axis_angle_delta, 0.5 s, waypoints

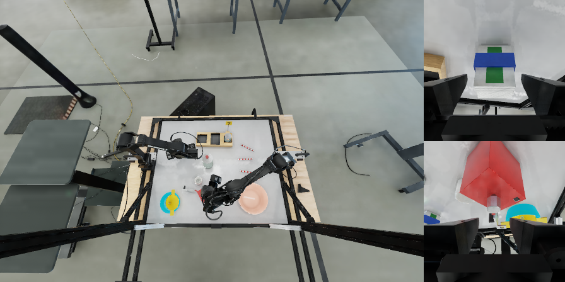R -199 58 140, 16 60 -78, -97 24 -1, 43. L 84 225 70, 47 14 -87, -28 96 0, 78. Camera -295 0 1026, 42 2 -91, 0 -100 -3

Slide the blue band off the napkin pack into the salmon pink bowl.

right position: 0.0 0.0 0.0; rotation: 0.87 0.49 -0.02 0.1; gripper: 4.4
left position: 0.1 0.1 -0.3; rotation: 0.76 -0.58 -0.31 0.6; gripper: 1.5
